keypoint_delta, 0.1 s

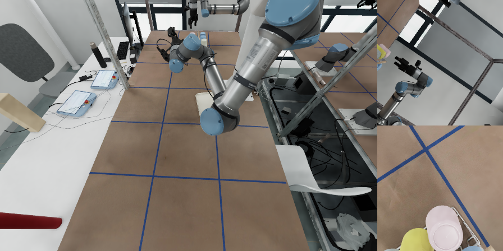R 44 691 1793, 0 100 0, 58 0 82, 85. L -71 424 1004, -1 -9 100, -58 -81 -8, 87. Camera 914, -1 82 58, 100 1 0

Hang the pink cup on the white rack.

R500474499497501496503501504 L500500500497496499503503500
